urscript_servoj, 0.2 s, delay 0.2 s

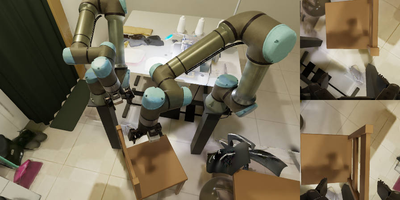R joints 208 -80 105 -125 -92 94, -379 61 175, -6 16 -99, -41 90 17, 88. L joints -84 -126 135 -94 -81 -198, -192 186 184, 9 -16 -98, -41 90 -18, 88. Camera -765 -1 959, 63 5 -78, 8 -100 0
servoj([3.6268, -1.3939, 1.8299, -2.1791, -1.5993, 1.6373]) # right
rq_move(0) # right
servoj([-1.4658, -2.2049, 2.3583, -1.6483, -1.4055, -3.4561]) # left
rq_move(0) # left

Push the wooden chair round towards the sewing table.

servoj([3.6483, -1.3412, 1.8015, -2.2119, -1.5911, 1.6474]) # right
servoj([-1.5070, -2.1502, 2.3771, -1.7156, -1.4000, -3.5085]) # left
